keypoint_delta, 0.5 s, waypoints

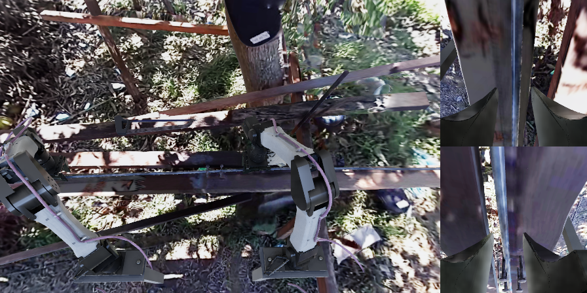R 127 838 430, 3 100 -2, 4 -2 -100, 33. L -595 861 400, -21 98 0, -8 -2 100, 37. Camera 1648, 2 84 54, 100 -3 0

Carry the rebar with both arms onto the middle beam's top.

R499514502500500496500500505 L499527498498501497499497488
